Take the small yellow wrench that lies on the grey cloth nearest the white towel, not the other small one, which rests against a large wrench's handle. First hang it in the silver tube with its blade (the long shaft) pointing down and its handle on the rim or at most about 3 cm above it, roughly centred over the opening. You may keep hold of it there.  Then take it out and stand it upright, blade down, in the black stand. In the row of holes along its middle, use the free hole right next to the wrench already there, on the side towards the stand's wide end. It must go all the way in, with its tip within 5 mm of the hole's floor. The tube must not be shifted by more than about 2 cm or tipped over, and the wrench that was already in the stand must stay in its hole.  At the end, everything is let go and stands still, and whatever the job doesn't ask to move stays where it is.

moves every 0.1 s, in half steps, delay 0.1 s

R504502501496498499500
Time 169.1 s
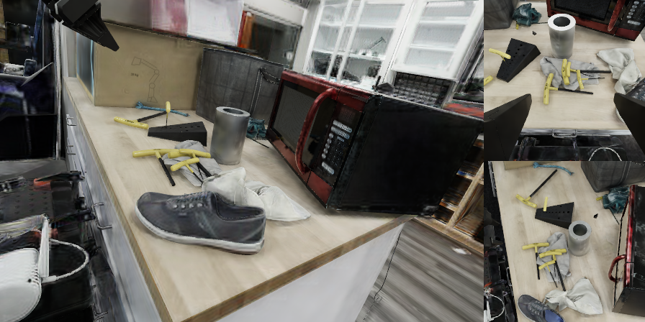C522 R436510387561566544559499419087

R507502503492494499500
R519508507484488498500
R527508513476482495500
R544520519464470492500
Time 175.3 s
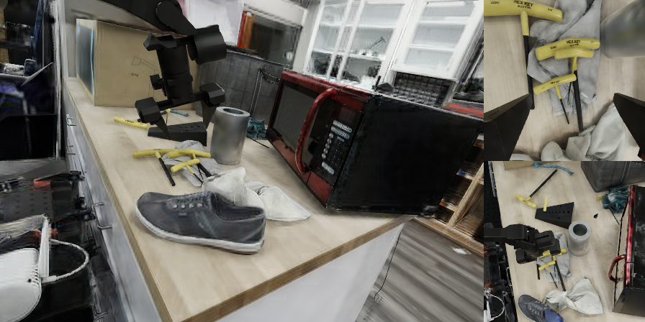C522 R477551397521594529581467548086

R507556492464470499500
R505540493474478501500
R503518497489490500500
R501506498
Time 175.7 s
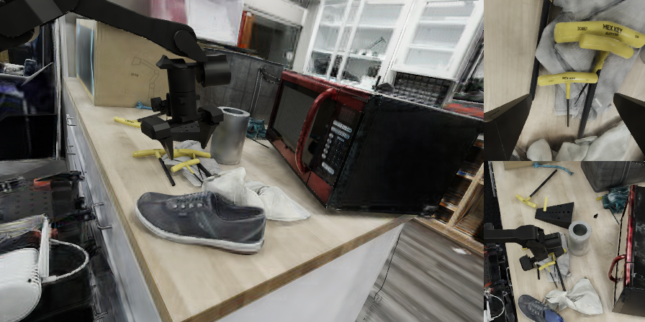C522 R478562395516598512570481569086

hold
hold
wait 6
R498514506499500502500
R496528511497500503500
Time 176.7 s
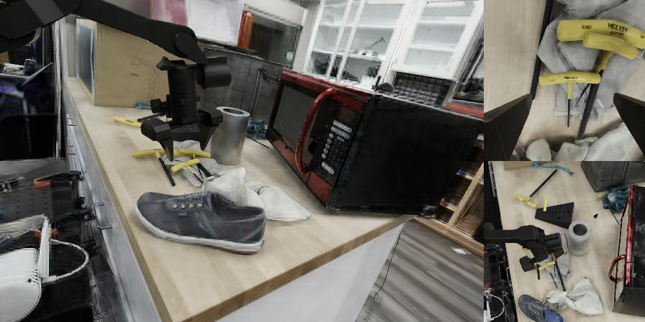C522 R479562395516598511569481570086

R497532512
R498532510
R500526506
R502522505
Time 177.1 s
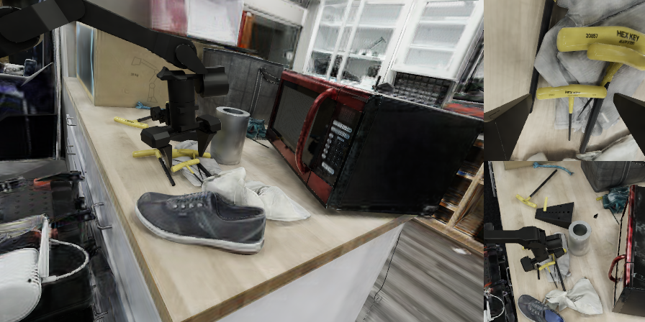C522 R478568397515598510569482570086

R501512503499500502482
R499506502499498502482
R500500500500498500491
R500500500500500500492
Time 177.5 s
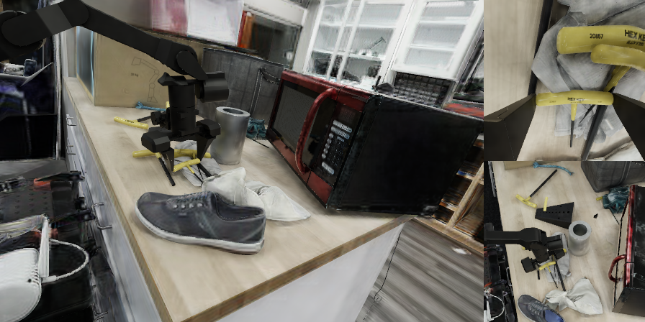C522 R478570397514599510570483570076

R500502500500500500493
R500500500500500500493
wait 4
R496480499502502501504
R491462494
R491434496512508498500
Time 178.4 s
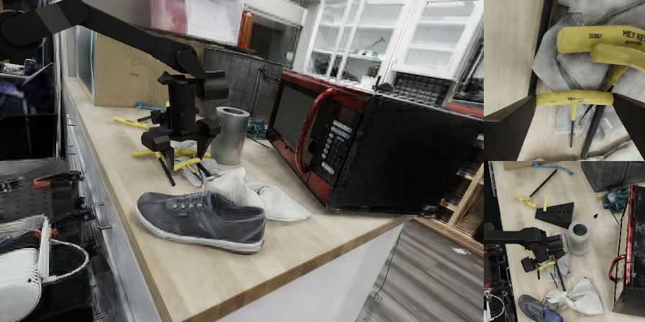C522 R477568397514599510570483570075

R493414497521516495500
R492408499537530499500
R492406499551540503500
R494418500555544507500
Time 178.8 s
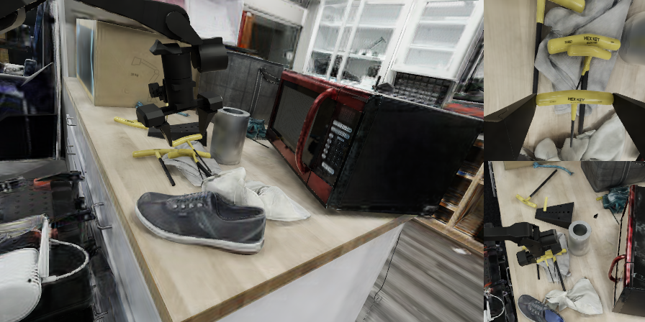C522 R476552397518595525579471554075

R494426500555546509500
R508436507550550509500
R521446513546554508500
R533446526545556505500
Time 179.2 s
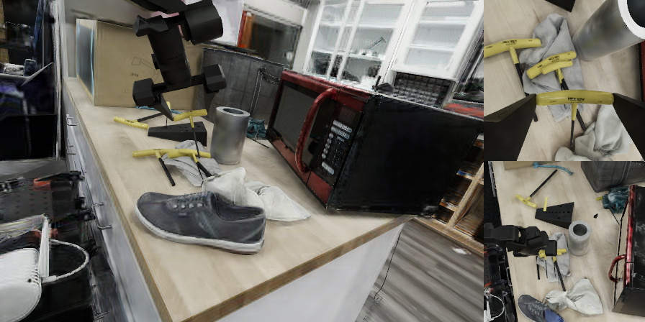C522 R477538398528583549592463511075

R536446540546556503500
R534438556549554502500
R529436563549552502500
R522432569553548502500
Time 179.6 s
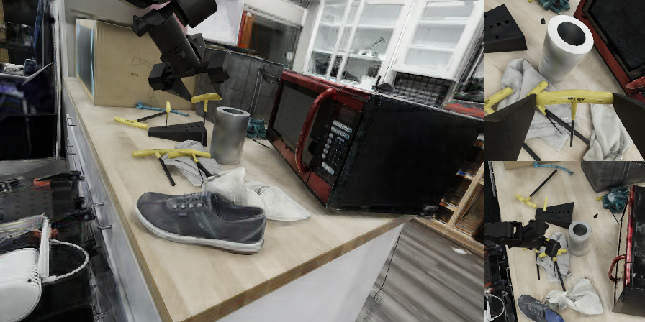C522 R484527407549567556587468463075

R515428570556546500500
R508426568556542500500
R501424563556538500500
R497444546541528499500
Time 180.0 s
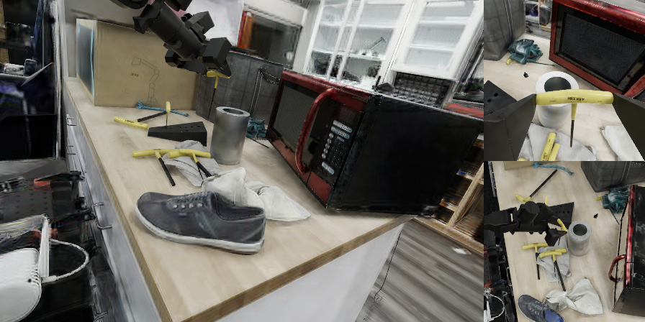C522 R487514423568546558569487429075

R496460531530520499500
R499480513513508499500
R499494504
hold
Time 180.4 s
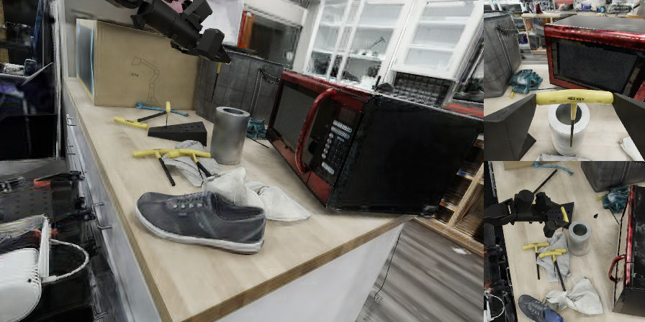C522 R487507429576535556559500420075

hold
hold
hold
R521480517503502499500
R543458534503502497500
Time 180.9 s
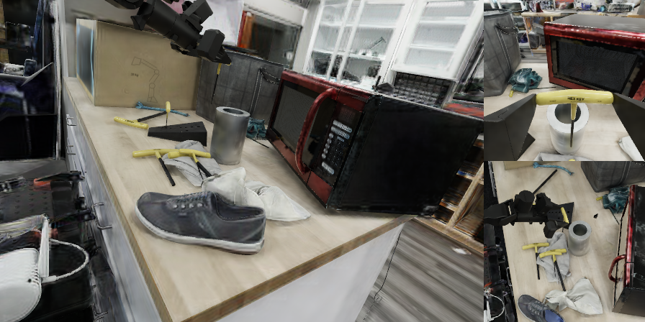C522 R488507429576535556559499420075

R550478541
R548516541497502501500
R545558537
R539578532
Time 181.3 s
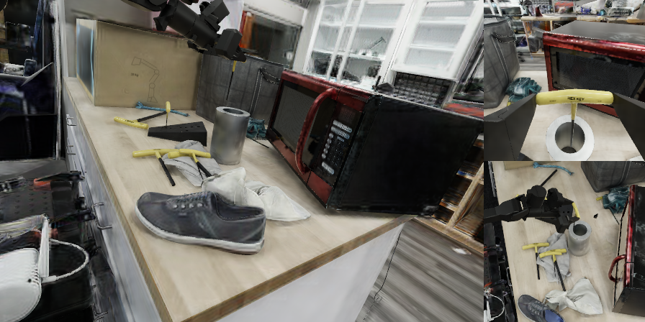C522 R497506437576534555559499419075

R531552525504500495500
R525520518509500488500
R515522512507500492500
R509542504
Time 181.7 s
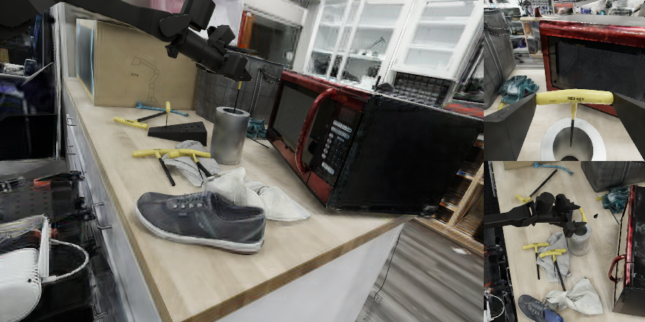C522 R502515442577529556559499419075

R504562501497500503500
R502564501
R498560499497500503500
R494558498496500505500
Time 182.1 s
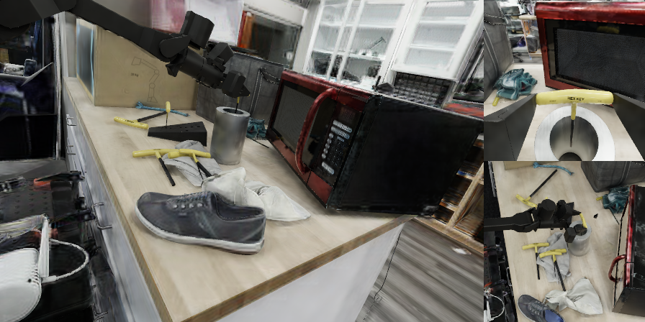C522 R503527441577531555558499419075

R495552496496500505500
R494544498499500504500
R496524500
R500508500
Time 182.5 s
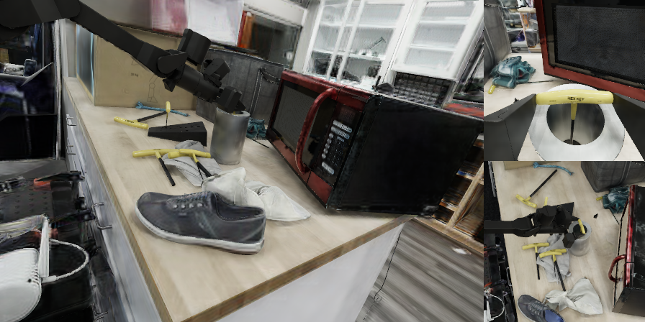C522 R502536441576534555559499419075

hold
hold
hold
hold
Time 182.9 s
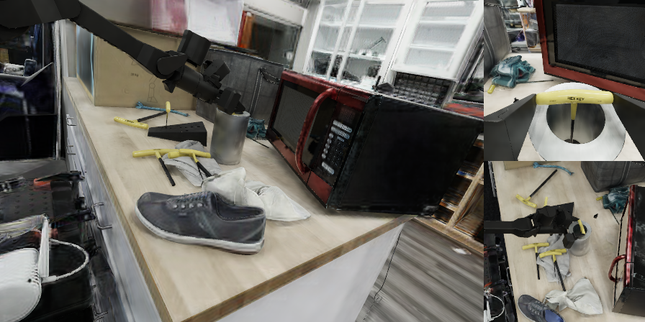C522 R502536441576534555558499419075

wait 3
R497478497
R495458496501500498500
R491424496504500495500
R490400492506500491500
R485390494506498490500
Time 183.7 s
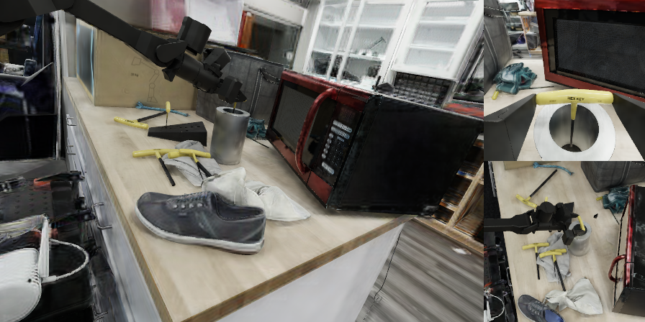C522 R501527440577532555558500419075

R482384497509498488500
R466420515504498495500
R455450527500498500500
R431484555496498505500
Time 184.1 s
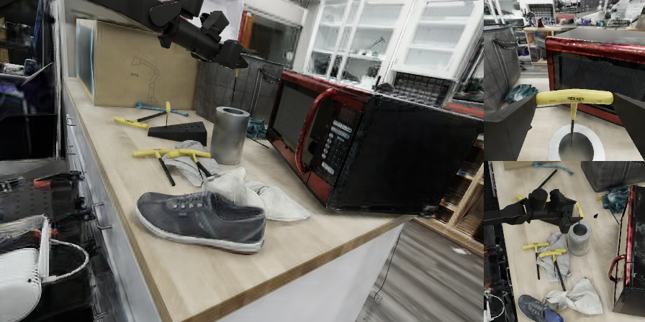C522 R497507442578525558560499420075

R417504568494500509500
R424510562494500509500
R440514549493502506500
R473506519
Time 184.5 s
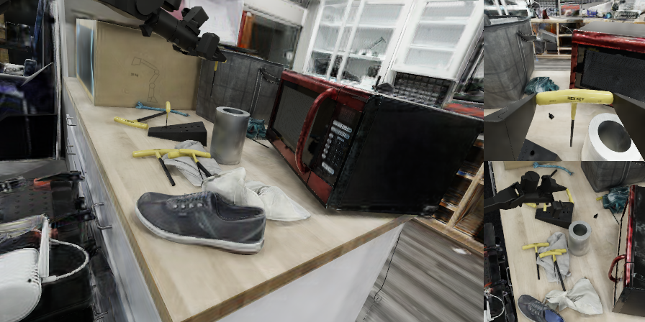C522 R481507454576531557560499420075

R491502505
hold
hold
hold
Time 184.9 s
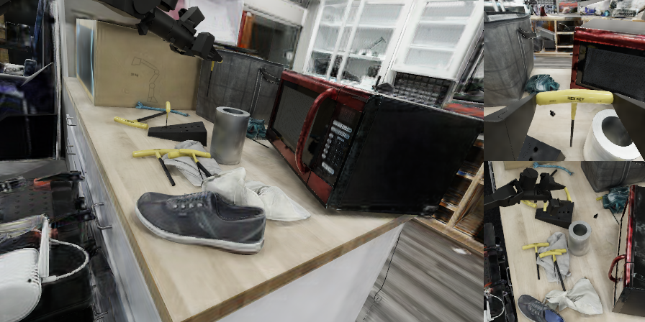C522 R480508455577532555559498419075

hold
hold
hold
R476500516500498500500
R450496534502496501500
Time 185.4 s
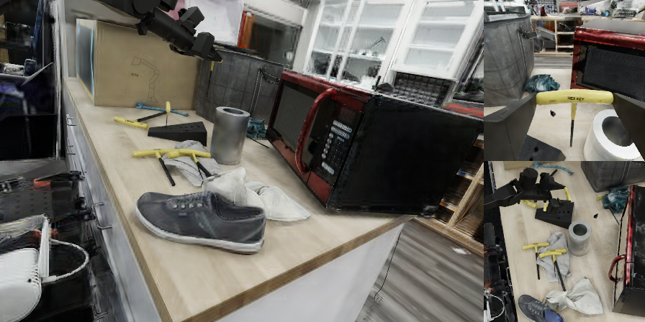C522 R479508456577532555559498419075

R418508556503494499500
R399518565504494500500
R408552558502494501500
R420576550
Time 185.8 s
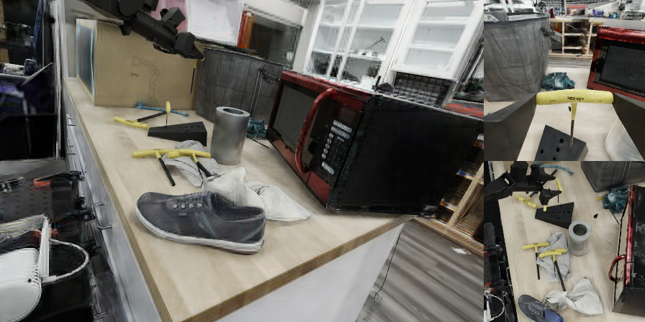C522 R462511467574531559563498422075

R448598529
R461600517
R478592506
R488580502
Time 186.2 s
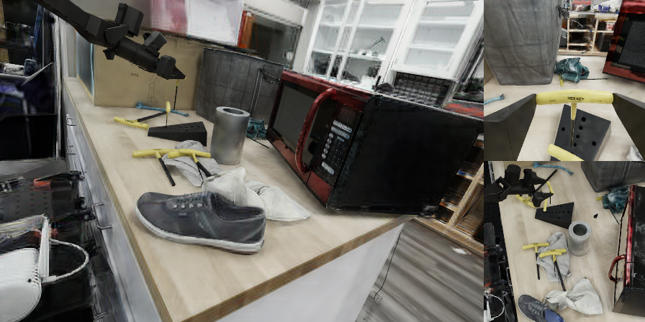C522 R451529472574531560564498423075

R496562499
R497548501
R499526502
R500506500
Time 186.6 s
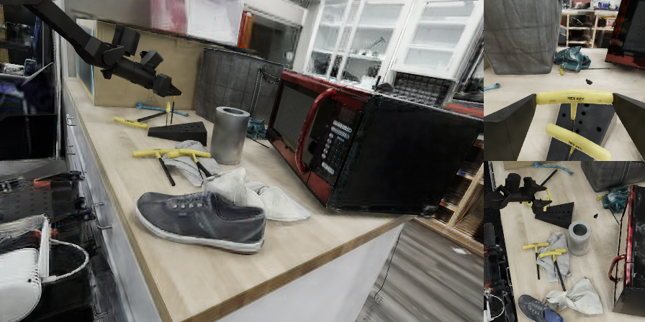C522 R450540472574531560563498423075

hold
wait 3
R501506498
R501512498
R501510498
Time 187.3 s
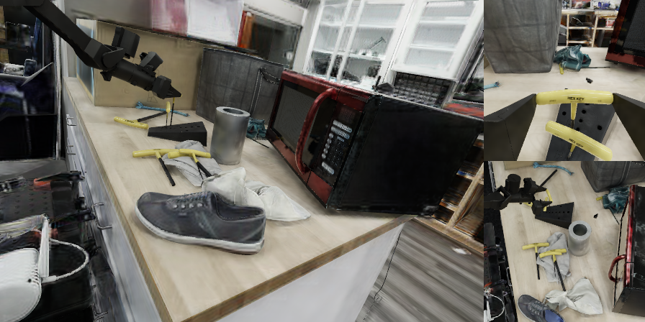C522 R450541471574531560563498423075

R501508498
R500508500
R500510500
R503510499
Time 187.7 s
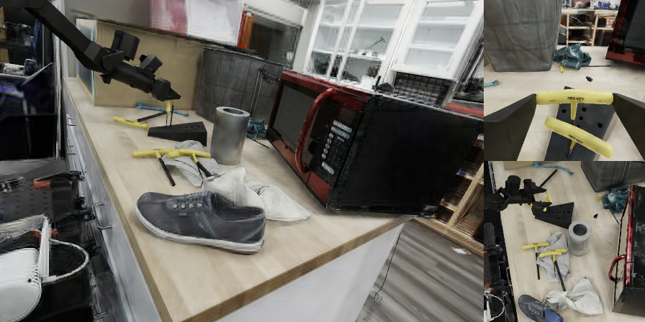C522 R450543471574531560563498423075

R500516500
R502510501
R500506500
hold
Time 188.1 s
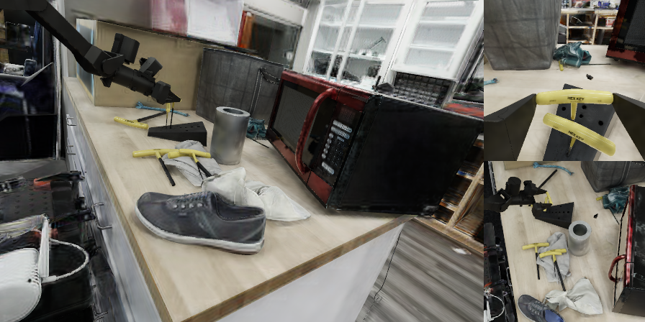C522 R450545471574531560563498423075

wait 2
R506508502499500504500
R509516504497500507500
R509518504497500507500
R505520504498500506500
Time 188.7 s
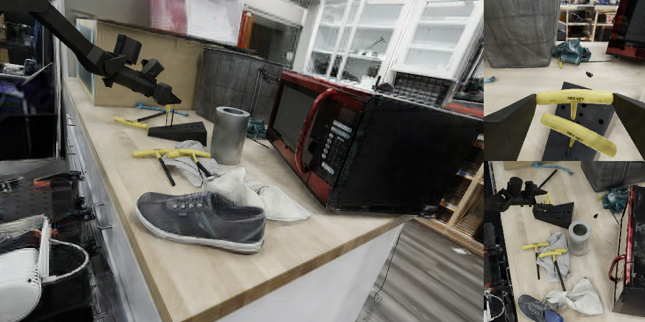C522 R451547471573534559563499422075

R501514503
R502510501
R502506501
hold
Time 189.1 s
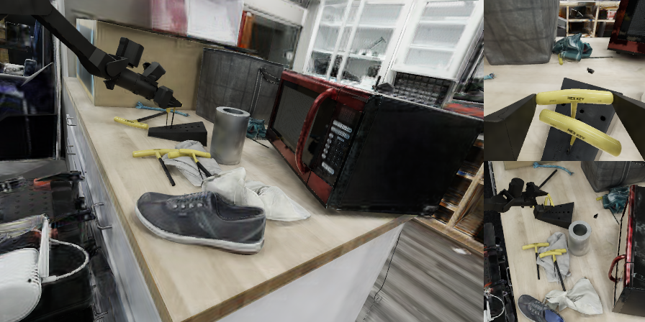C522 R452549472573535559563500422075

hold
R500506500
hold
R500502500500500500514
R500504500500500500511
R500504500500500500508
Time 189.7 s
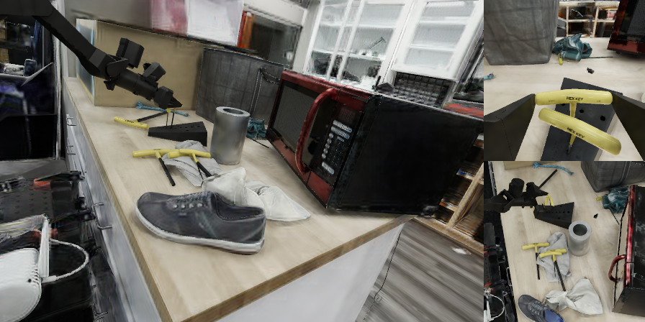C522 R452549471573535559563500422083

R500498500
R498480499
R496464499499500502500
R494444493503498499500
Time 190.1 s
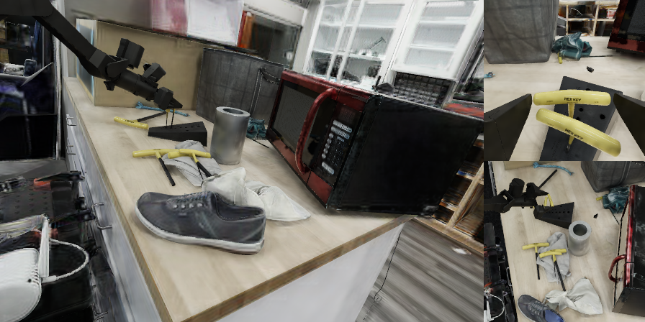C522 R452548471573536559563500422086

R494434489508498497500
R481436471505494498500
R473440455501490498500
R468466451497488501500
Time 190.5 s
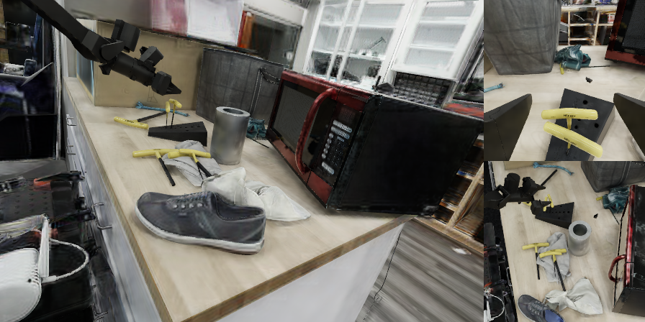C522 R449536468571534562565502424086

R469488453495488502500
R483500472497492501500
R495502490
hold
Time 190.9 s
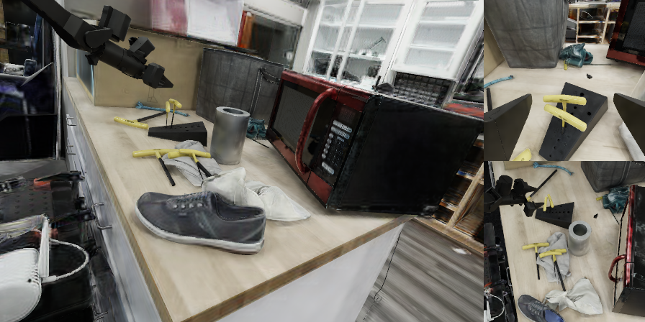C522 R444533461566536566570501429086

hold
hold
hold
hold
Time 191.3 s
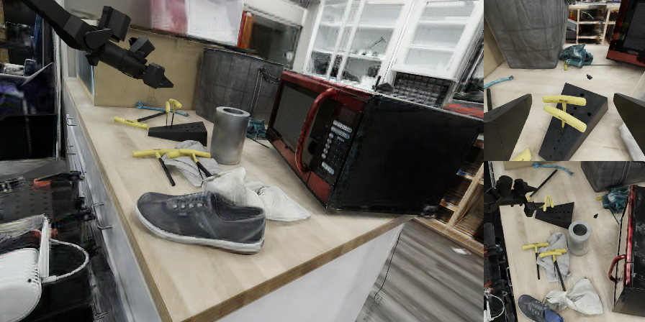C522 R444533461566535566570502429086

hold
hold
hold
hold
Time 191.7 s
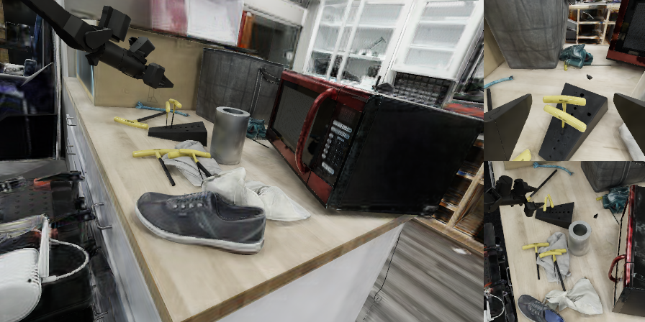C522 R444533461566535566570501429086

hold
hold
hold
hold
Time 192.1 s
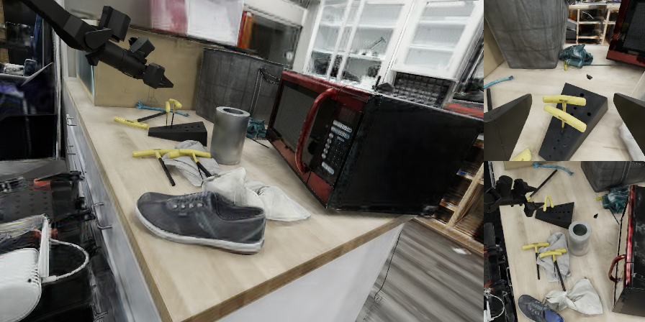C522 R444533460566535566570501429086

done
